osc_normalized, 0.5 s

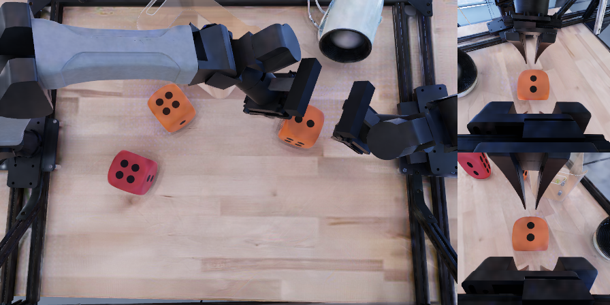R -5 -238 61, 27 56 -78, 92 -40 3, 24. L 47 -92 78, -26 -60 -76, -92 39 1, 25. Camera -118 1 695, 12 1 -99, -3 -100 -1

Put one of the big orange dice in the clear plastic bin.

[0.030, 0.134, -0.001, 0.077, -0.011, -0.009, 0.34, -0.041, -0.133, -0.005, -0.083, 0.011, -0.028, 0.34]
